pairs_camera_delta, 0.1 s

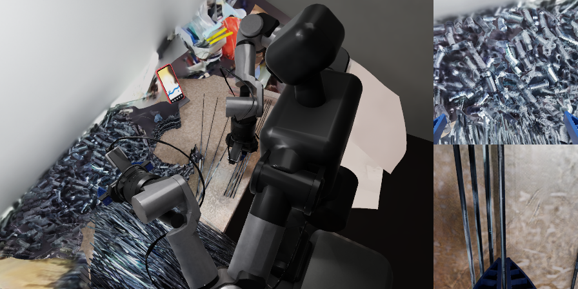R 94 50 1240, -1 62 78, -93 -29 23, 4. L -291 99 913, -62 -8 78, 66 -58 47, 102. Camera 1031, 0 -61 -79

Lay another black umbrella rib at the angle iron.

R: position x=+3 y=+0 z=+6 rotation rx=-0.1 ry=+0.1 rz=+0.1 grip=-4
